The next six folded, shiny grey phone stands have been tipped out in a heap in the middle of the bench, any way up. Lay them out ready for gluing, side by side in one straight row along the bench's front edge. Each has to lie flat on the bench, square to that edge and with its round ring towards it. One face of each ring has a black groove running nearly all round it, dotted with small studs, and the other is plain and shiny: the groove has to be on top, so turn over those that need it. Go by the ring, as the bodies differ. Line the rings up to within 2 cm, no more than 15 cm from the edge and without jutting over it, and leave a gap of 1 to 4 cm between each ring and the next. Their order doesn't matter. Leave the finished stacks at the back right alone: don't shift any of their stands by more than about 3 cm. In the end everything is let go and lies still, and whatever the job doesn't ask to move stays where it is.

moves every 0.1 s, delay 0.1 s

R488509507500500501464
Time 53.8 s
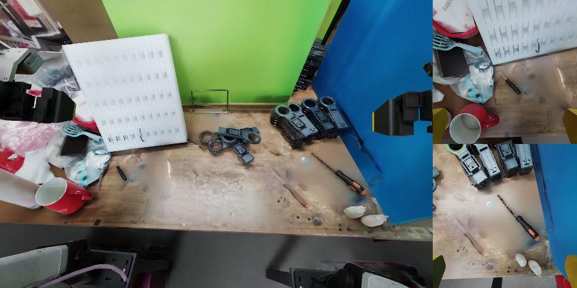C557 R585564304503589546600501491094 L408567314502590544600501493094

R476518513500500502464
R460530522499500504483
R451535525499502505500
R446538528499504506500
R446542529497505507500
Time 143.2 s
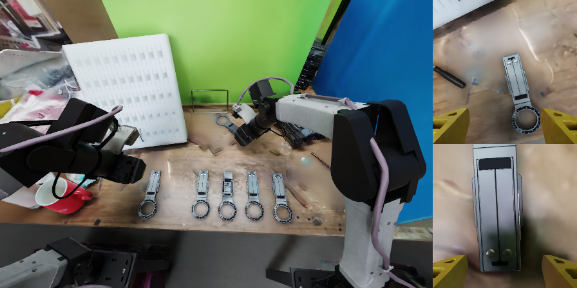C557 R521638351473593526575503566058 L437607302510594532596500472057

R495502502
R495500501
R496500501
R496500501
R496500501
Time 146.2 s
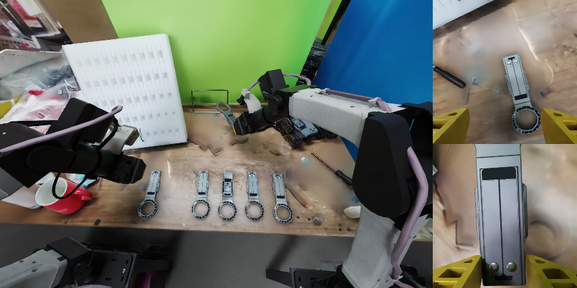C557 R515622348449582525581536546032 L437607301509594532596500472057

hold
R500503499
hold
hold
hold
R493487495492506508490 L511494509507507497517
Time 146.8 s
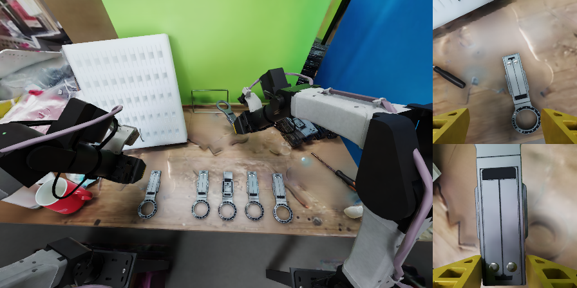C557 R516621348448581526581537546032 L437607301509594532596500472057

R486474489484512515490 L522487518514513494517
R480460484470520525490 L532479524524524491509
R475446485461526533490 L538477523529532489500
R473439488454529536490 L540477519532539489500
R474438487448529536490 L540480515532541490500
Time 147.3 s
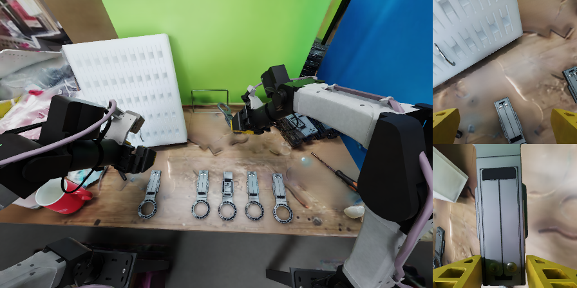C557 R512614343435574514576564513032 L446600313529577556589499455074

R474441485442525533490 L538483512532542491500
R474443484438522532490 L539483510532543492500
R474445485435517528490 L540486507531542492500
R475450483430513525490 L541492505528541493500
R473450483431508521490 L543498503522535494500
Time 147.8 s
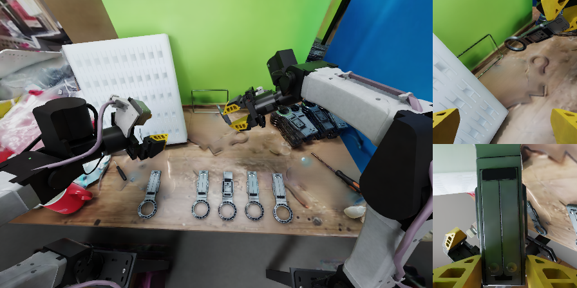C557 R504595337411546496540571442032 L459589325567538564562519424074

R471451480432504517490 L544501503517530495500
R474457482451501512490 L542507501508523498500
R475463483468498507490 L541510500501519500500
R484475488482498504490 L530498500502513500500
R491481493491499503490 L519487501505508499500
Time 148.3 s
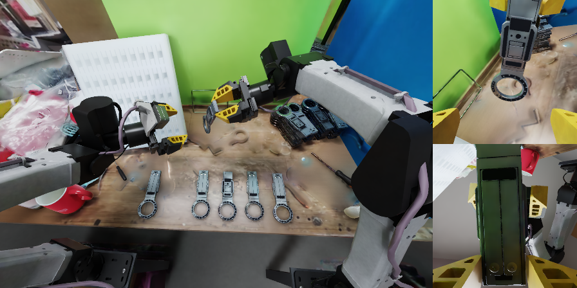C557 R496582332404522482524529407032 L473594329584527546540526412074

R495484496496499502490 L511486499506506499500
R497488494497498502490 L510488499505505499500
R497491495 L510488499505505499500
R496491496 L509488499505505499500
R496491497 L507491499504504499500
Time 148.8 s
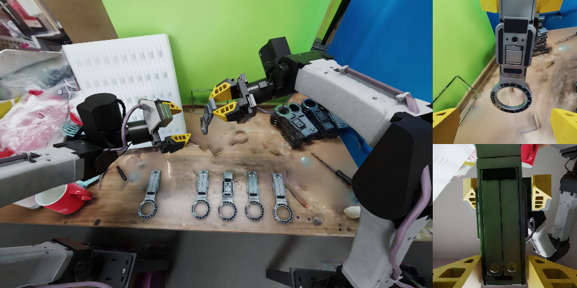C557 R495579331404519481523524406032 L475592329586525544537528411074

R497494498 L505496499502502500500
R499497499 L503500500
L501500500
hold
R500502501
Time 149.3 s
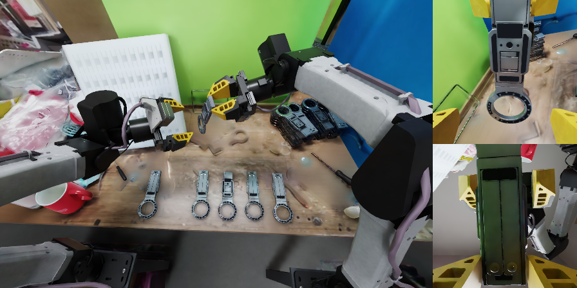C557 R494577330404518479524524406032 L477590329588524542535530411074

R500502501
R500502501
R500502501
R500503501
R500503501
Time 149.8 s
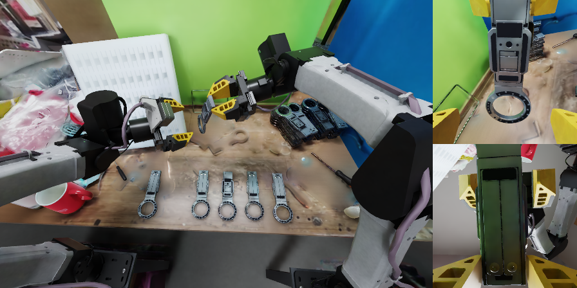C557 R494577330404518479525525406032 L477590329588524542535530411074

R500502501
R500502501
R500502501 L496501492499501500500
R500502501 L493501483
R500502501 L502501489499504500500
R500502501 L512503497499505500500
R500502501 L521507510498505501500
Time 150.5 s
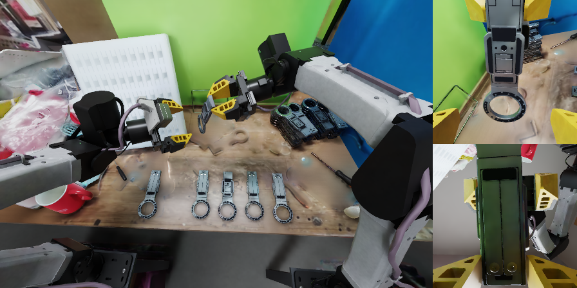C557 R494577330404518479525525406032 L477590327588524541534530411074

R500503501 L526505519498504500500
R500503501 L523503517500503500500
R500503501 L520503512500502500500
R500503501 L515503508499502500500
R500502501 L512502507
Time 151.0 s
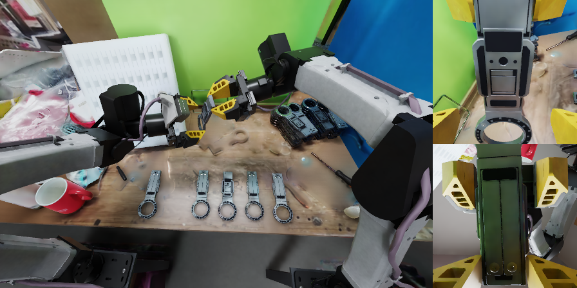C557 R494577330404518479525525406032 L486592332590526535528528408074

R500503501 L507502505
R500502500 L504502503
L502501502
L502500503
L502500503
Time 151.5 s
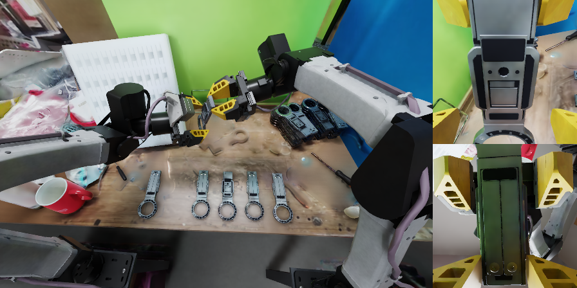C557 R494577330404518479525525406032 L488593333590526534527528408074

L501501502
hold
L501500500
L501501500499500500482
L501500500499500500481
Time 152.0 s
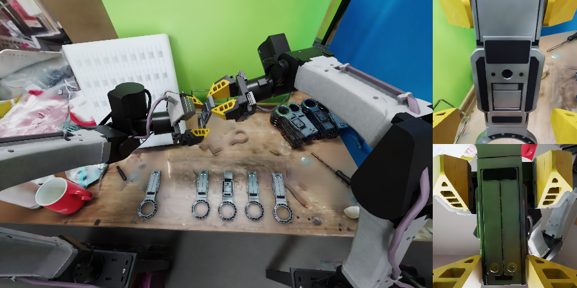C557 R494577330404518479525525406032 L489593333590526535527528408070

L500500500500500500460
L500500500500500500460
L500500500500501500460
L500500501500500500469
L500500501500500500469
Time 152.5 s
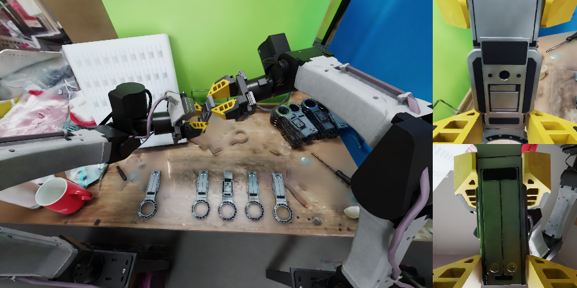C557 R494577331404518480525526406032 L489593333590526534527528408032

L500500501500500500469
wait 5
R499500500500500499518
R499500499500500500518
R499500500500500500515
hold
R500497500
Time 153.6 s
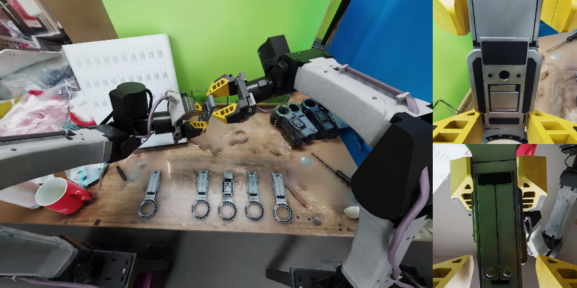C557 R494578330404518480524524406048 L489593334590526534527528408032

R500498500
R513496503505504498500 L488498494498497500490
R527494507508507496500 L477495490495495500490
R539500500527507486500 L472500481481490502490
R549504496547506477500 L470505476468486503490
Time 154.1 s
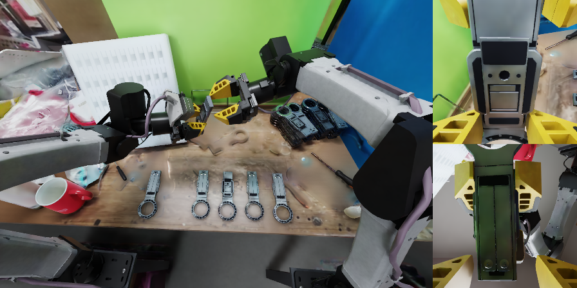C557 R497579330404521482523524406048 L486593332589530535529523407032

R551511488562499469509 L474515471459482505490
R551519483565493462509 L476521472456478507490
R555530481562487455505 L478522472456473510490
R559538481558483450500 L480520473458470512490
R563541478553477446500 L483523470461467516490
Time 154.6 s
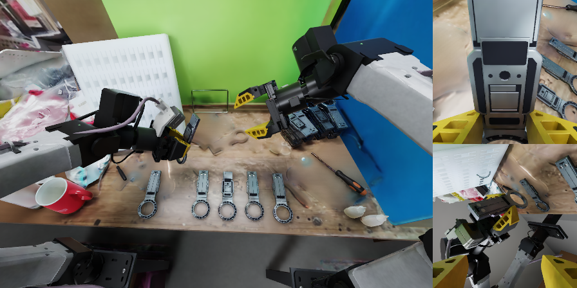C557 R515581322421561506544564438057 L474606317572565525553473420032

R565542475548473442500 L483529469462465520490
R569542472542469440500 L482534469467463524490
R575542470536468438500 L482540471470462528490
R576539473528472445500 L481547472476463531490
R576536474521476452500 L481549473481464532490
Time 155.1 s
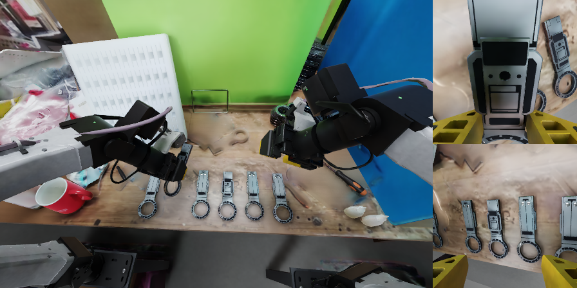C557 R532594306462590524590541488057 L468618301541591507585465461032

R563527481514484466500 L484544480489471526490
R551519486509491479500 L486539486495478519490
R533508496506496488500 L488532492496486513490
R520503500503498492500 L487531491495492512490
R511501503502498494500 L488527491494496510490
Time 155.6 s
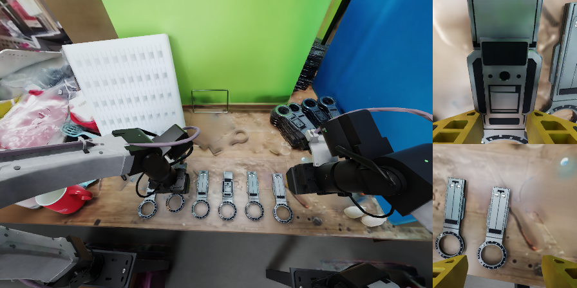C557 R551605294491594534599505512057 L465634294510600498599490495032

R510501503502500495500 L490522492495498508490
R509501503502501495500 L493514493497499505490
R509501503501501496500 L494509494498500504490
R508501502501501497500 L495506495499500503490
R505500501 L495505495
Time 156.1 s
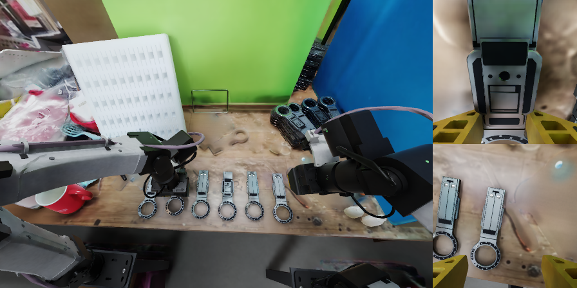C557 R552605295494594534599502513057 L463639293504600493600496498032

R502500500 L495505495
L495505495
L495505495
L495504496
L495504496
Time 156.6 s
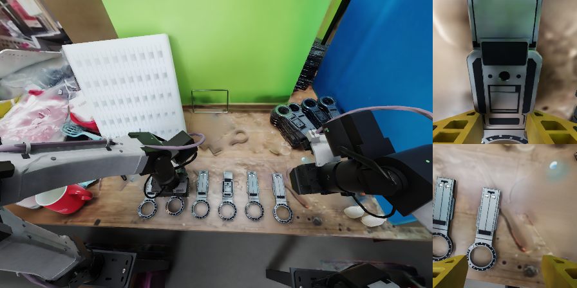C557 R553605295496594535599500513057 L463639293503600494600497498032

L497503497
L498502498
hold
hold
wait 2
L500499500501500499523
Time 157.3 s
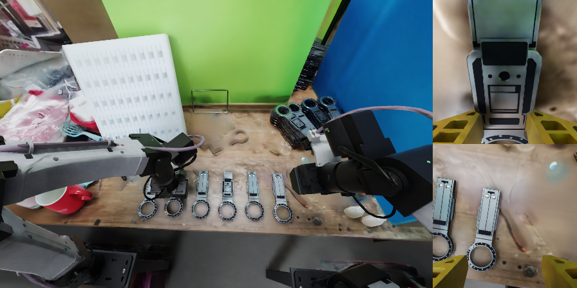C557 R553605295495594535599500513057 L462640292501600493600499498032

L500498500501500499523
L500496500501500499520
L501494501
L501488501504500496500
L501481502506500495500
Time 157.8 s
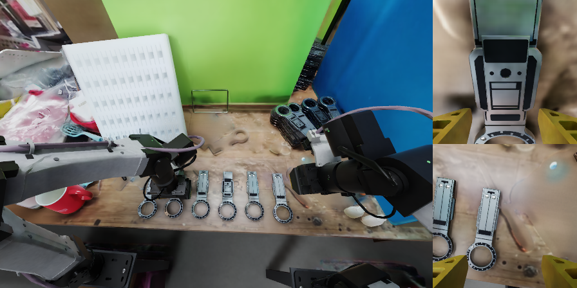C557 R553605295495594535599500513057 L462640291501600493600499498053

L497467504507500494500
L493457506507500494500
L473447511512504496517
L457440521520510497517
L444437526526516499509
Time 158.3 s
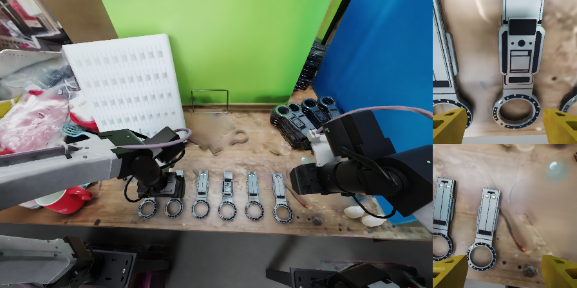C557 R553605295495594535599500513057 L456628291506600500600494498066

L436442524528520502500
L434450518524521505500
L436455515520521507500
L451464511512518506500
L466467510507515504500
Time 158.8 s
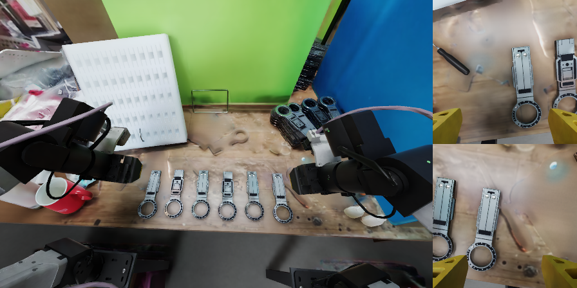C557 R553605295495594535599500513057 L430608300507596528599497484070

L486473509506512501500
L497480508506510499500
L503487505504507498500
L502488504504504498500
L502488504504503498500
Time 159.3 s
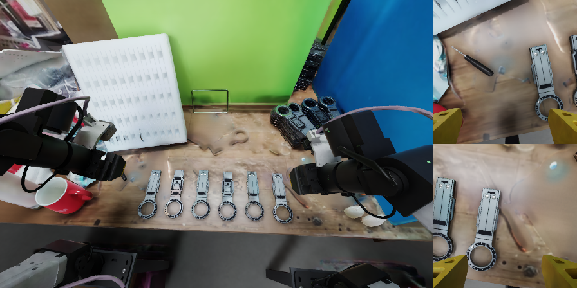C557 R553605295495594535599500513057 L424603301507595530597501474070

L501488504504502498500
L501489504503501498500
L501492502
L501495501
L500498500
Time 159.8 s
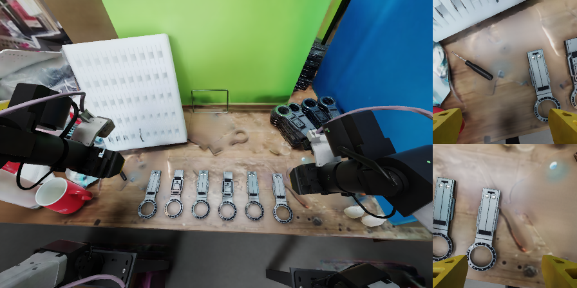C557 R553605295495594535599500513057 L424601303509594532596500473070

hold
hold
hold
hold
hold
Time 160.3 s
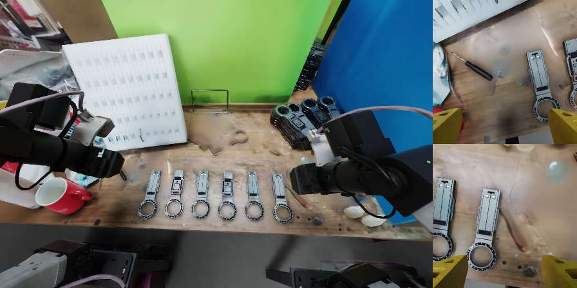C557 R553605295495594535599500513057 L424600303509594533596500473070

hold
hold
hold
hold
hold
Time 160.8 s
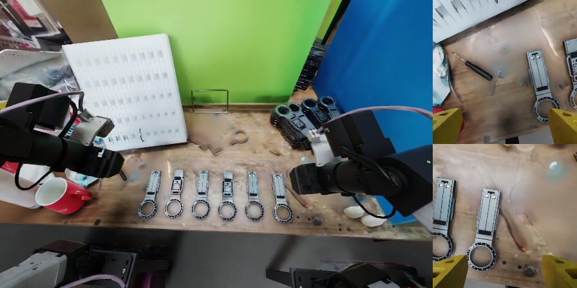C557 R553605295495594535599500513057 L424600303509594533596500473070

hold
hold
hold
hold
hold
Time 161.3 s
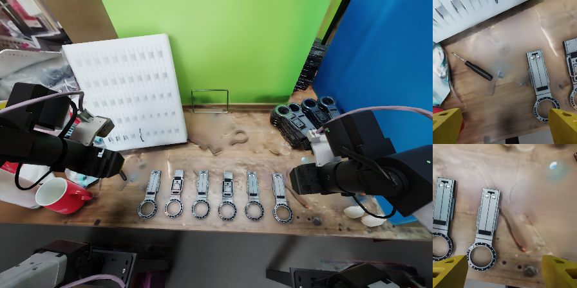C557 R553605295495594535599500513057 L424600303509594533596500473070

done
